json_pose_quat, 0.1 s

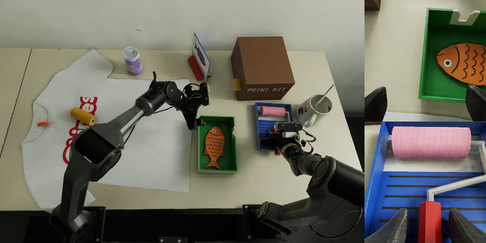R 304 -395 30, 70 -3 -71, -6 -100 -1, 43. L 360 -98 106, 5 -58 -81, -100 -5 -2, 81. Camera 2 -1 874, 39 -3 -92, -2 -100 3
{"right": {"position": [0.304, -0.395, 0.030], "rotation": [0.005, 0.925, -0.030, 0.379], "gripper": 0.043}, "left": {"position": [0.360, -0.098, 0.106], "rotation": [0.203, 0.690, -0.657, 0.227], "gripper": 0.081}}

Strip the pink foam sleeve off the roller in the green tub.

{"right": {"gripper": 0.044}, "left": {"position": [0.367, -0.095, 0.102], "rotation": [0.225, 0.656, -0.689, 0.211], "gripper": 0.080}}
